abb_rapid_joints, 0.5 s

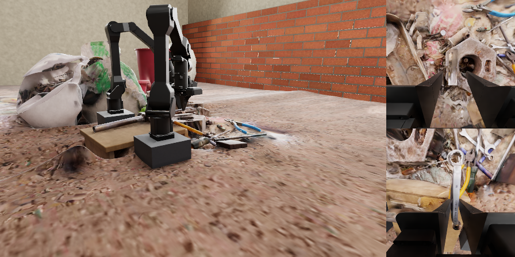R joints 44 94 59 -57 1 29, 191 -55 277, -1 -3 -100, 26 -97 3, 14. L joints -6 90 53 -33 5 9, 328 190 281, 33 -12 -94, -28 -96 2, 46. Camera -360 -952 480, 54 80 -27, 83 -56 0
T_ROB_R: MoveAbsJ [44.0,94.0,59.3,-57.3,0.7,29.3], vmax, fine, tool0;
T_ROB_R: g_MoveTo 13.6;
T_ROB_L: MoveAbsJ [-6.1,89.9,52.7,-33.1,4.9,9.1], vmax, fine, tool0;
T_ROB_L: g_MoveTo 45.8;

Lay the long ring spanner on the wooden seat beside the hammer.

T_ROB_R: MoveAbsJ [70.5,80.5,46.0,-57.4,0.3,58.6], vmax, fine, tool0;
T_ROB_R: g_MoveTo 0.0;
T_ROB_L: g_MoveTo 46.3;
